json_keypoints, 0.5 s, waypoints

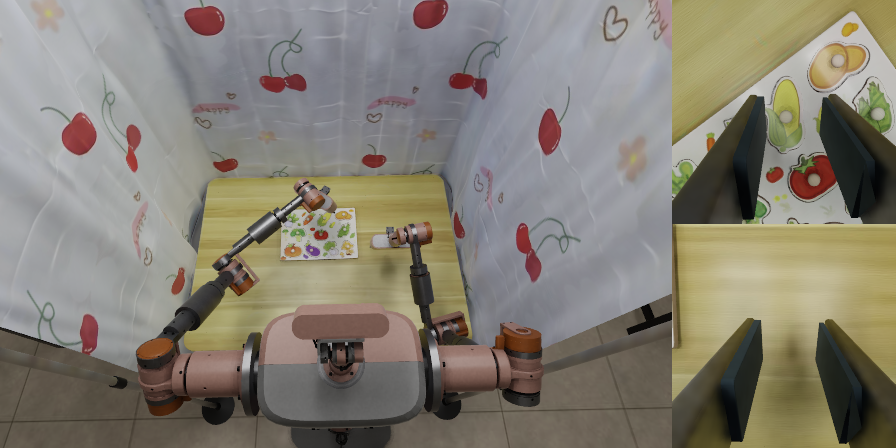R 488 -184 89, 35 1 -94, 0 -100 -1, 26. L 649 45 117, 32 -21 -92, -58 -82 -1, 26. Camera -122 6 1382, 48 0 -88, -2 -100 -1
{"right": {"points": [446.6, -184.8, 201.4, 488.0, -161.0, 89.0, 488.1, -207.1, 88.7]}, "left": {"points": [611.3, 71.2, 227.9, 635.9, 26.6, 116.8, 662.5, 64.4, 117.1]}}

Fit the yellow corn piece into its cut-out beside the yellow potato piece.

{"done": true}
